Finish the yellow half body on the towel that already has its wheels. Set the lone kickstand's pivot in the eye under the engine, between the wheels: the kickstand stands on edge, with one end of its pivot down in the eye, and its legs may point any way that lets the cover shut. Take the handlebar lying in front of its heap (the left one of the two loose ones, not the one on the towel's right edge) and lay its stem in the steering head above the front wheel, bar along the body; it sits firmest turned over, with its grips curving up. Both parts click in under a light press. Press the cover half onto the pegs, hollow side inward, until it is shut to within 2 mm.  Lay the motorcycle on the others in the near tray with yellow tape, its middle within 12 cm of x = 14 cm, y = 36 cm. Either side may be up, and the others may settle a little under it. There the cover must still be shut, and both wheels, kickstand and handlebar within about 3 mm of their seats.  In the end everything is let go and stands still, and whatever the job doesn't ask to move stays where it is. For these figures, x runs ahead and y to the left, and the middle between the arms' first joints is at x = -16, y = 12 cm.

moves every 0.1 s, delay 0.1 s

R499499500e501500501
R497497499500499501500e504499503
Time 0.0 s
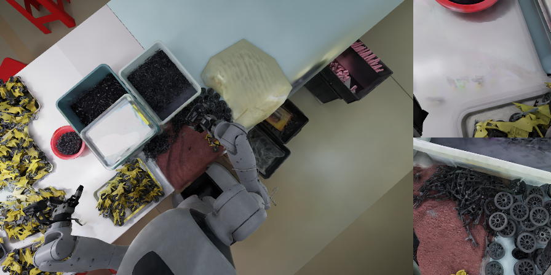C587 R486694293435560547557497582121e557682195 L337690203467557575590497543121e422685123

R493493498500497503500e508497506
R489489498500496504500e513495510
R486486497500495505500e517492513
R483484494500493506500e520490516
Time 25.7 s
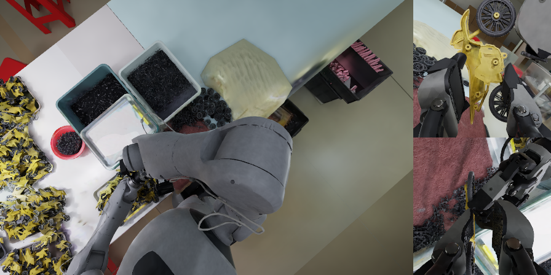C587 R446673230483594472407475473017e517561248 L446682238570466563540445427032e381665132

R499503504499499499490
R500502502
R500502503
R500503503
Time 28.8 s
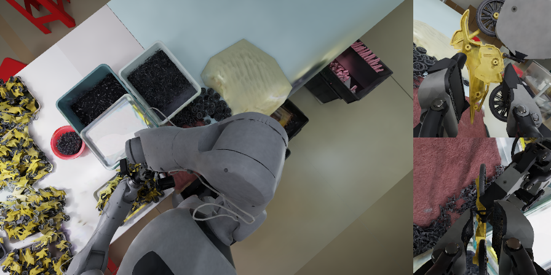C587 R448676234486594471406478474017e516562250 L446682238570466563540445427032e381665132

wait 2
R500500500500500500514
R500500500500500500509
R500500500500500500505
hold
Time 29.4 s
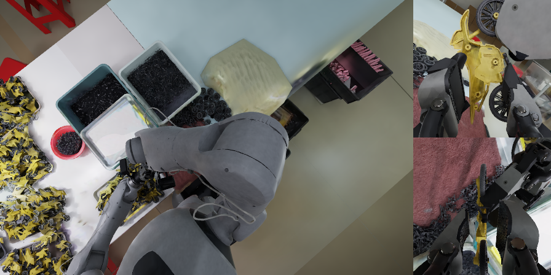C587 R449676234485594471406478474026e516562250 L446682239570466563540445427032e381665132

R501494499
R503488498
R504484497 Le495495505
R503483497 Le494494506
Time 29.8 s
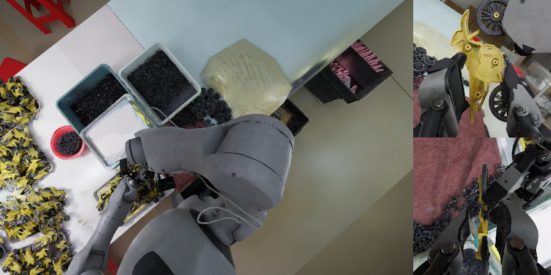C587 R450673233486595471406478475025e518561249 L446681239569466563540445427032e381665132

R506477499 L501502499
R508472500500501500500
R511487514503507499500
R513504527504512497500
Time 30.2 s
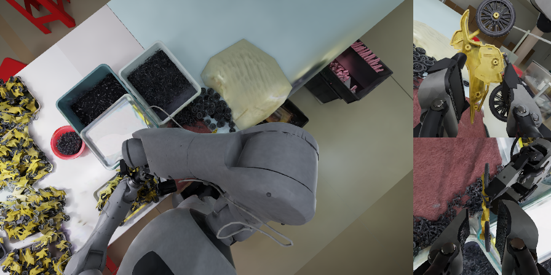C587 R453665234486595472405479476025e525558245 L446681238570466563540445427032e380664133

R513509524503511496500e498495491 Le495494507
R512510523503510497500e494494491 Le494493507
R514512528504511496500
R514513527503511496500
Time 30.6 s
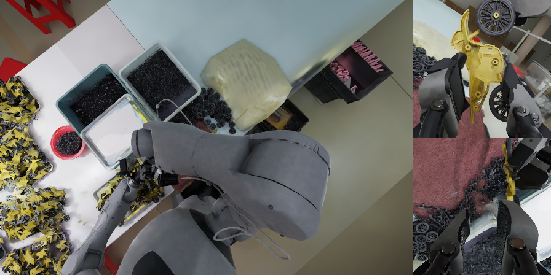C587 R459669246486597479401485493025e525557243 L446681238570466563540445427032e378663135

R513513527503511496500
R514514529504512495500
R513513527504510496500e488499499
R513513527503510496500e487500499 L504506501500502505490e494492509
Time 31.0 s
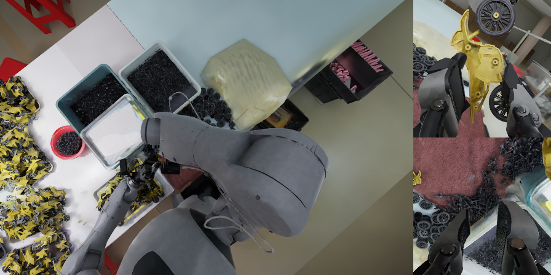C587 R463674255489598485401489506025e524557243 L446681238570466563540445427032e378662135

R515514529504512495500 L509512501500504511490e492489512
R513513527504511496500 L510512501500505512490
R513513527503511496500 L511512500500505511490
R514514530503512496500 L512513500500506512490
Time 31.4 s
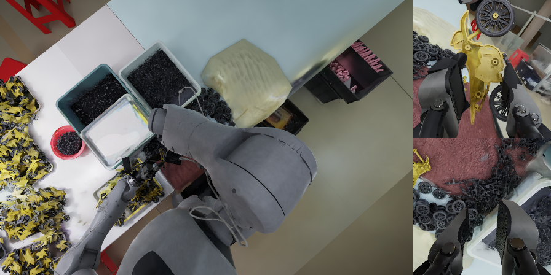C587 R469679266492599492402494521025e519558244 L449686239576476560543450425032e376659138

R513513527503510496500 L511511500500505512490
R513513526503510496495 L510511501500505512490
R514514529504512496495 L512512500500506512490
R513513527504511496500 L511511501500505511490
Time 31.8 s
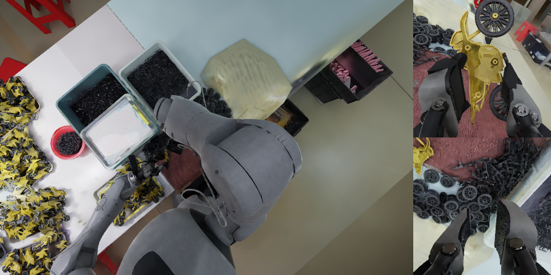C587 R475685280498600498408498539021e515560247 L453692239584493553546458422031e374656142

R507507514501529497500 L512513501500505513490
R502503504500548499500 L515516500500507517490e496488516
R502500502501554499500e465496480 L516516500500508518490e497487519
R502500503501556498500e463498478 L516516500500508517490
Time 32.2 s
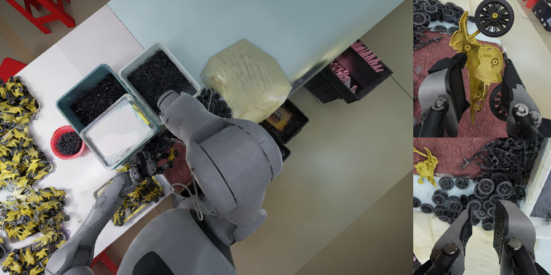C587 R476687283498600499442500581021e507561246 L458699239588514546548468418031e373653147

R503500503501555498500e465500480 L516517500500508517490
R502500503501538498500e476501487 L511509500500505510490
R502500503501540498500 L510509500500505510490
R506514501503533501500 L512517500500506515490
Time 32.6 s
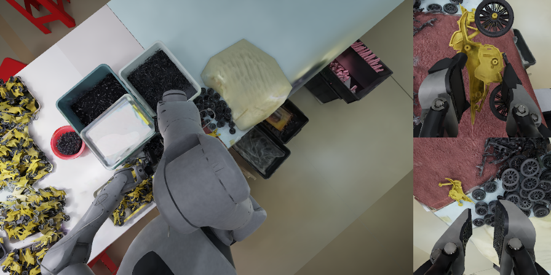C587 R476687283499600500504500600021e498561241 L462706239587531539547476415031e374649153

R513527499507520502500 L516515500501508517490
R512522494503510501500 L511508499500505510490
R511522493503509502500 L511509500500505510490
R510529497507514504500 L512516500500506515490
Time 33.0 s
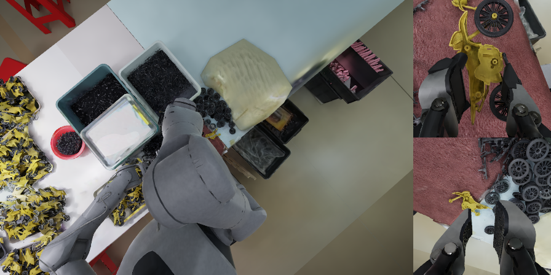C587 R480695284497600508524493597021e495563241 L466710239583546533544484412031e375647158

R511523492503510501500 L511509500500505510490
R511523493502509501500 L511509500500505510490e509501513
R510529497506514504500 L511516500500506515490e512500518
R510523493503510502500 L512508501501505509490
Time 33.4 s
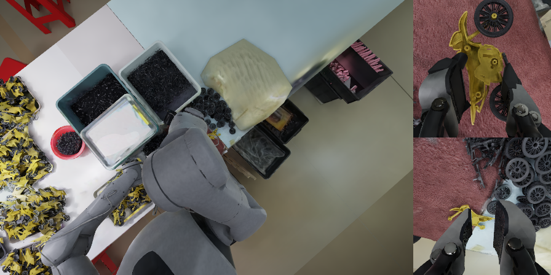C587 R484706284494598519544485589021e492569247 L470717239573563526539492408031e378646165

R510523492502509501500 L509510501500505510490
R510529497506514503500 L507518501499506515490
R509523492503510502500 L509510501500505509490
R509521491502508502500 L505510500501502503490
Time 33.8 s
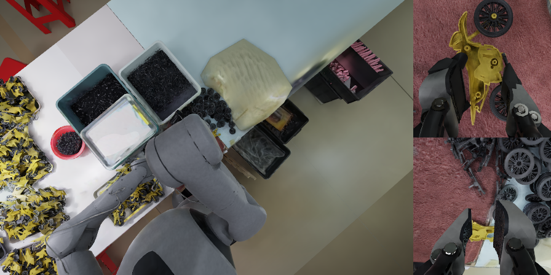C587 R488714282495597525556482581021e491575253 L473721239566572521534496406031e382645171

R507522497505510503500 L501515500
R510524493503510502500 L504515499
R505515493501506501500 L503509499
R502506496 L502510499
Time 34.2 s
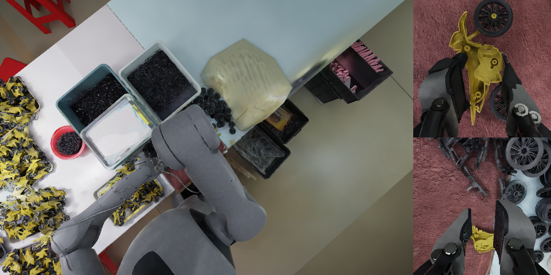C587 R492723281496595532567479571021e491582259 L474726239564574521534498406031e385647173

R498502499 L501512500
L501512499
L502510499e505509498
L502506499e504508498
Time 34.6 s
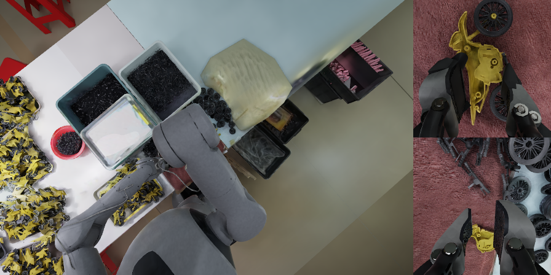C587 R492723280496595531567480571021e491584259 L473730240564574522534498406031e386649173

L502504500
L502503500
L502504500
L502505500
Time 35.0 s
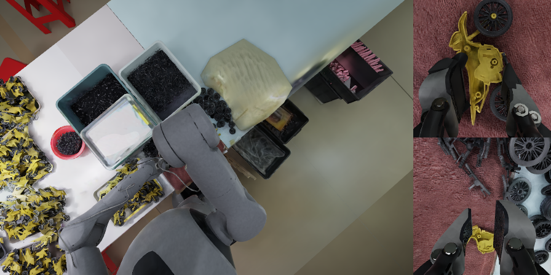C587 R491723281495595531567480571021e491584259 L474732240564574522534498406031e387651172

L501506499
L502506498
L502503499
L501502498
